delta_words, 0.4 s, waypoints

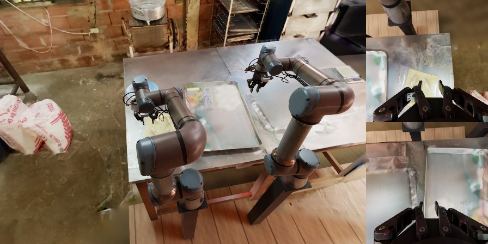R 480 932 1065, 0 100 -1, -99 0 -11, 36. L -209 954 804, 0 100 0, -99 0 -12, 50. Camera 1167, 0 76 64, 100 0 0

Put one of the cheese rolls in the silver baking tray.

R right 2 near 1 tipaway 0 open 1 L right 15 down 29 away 20 cw 3 close 1
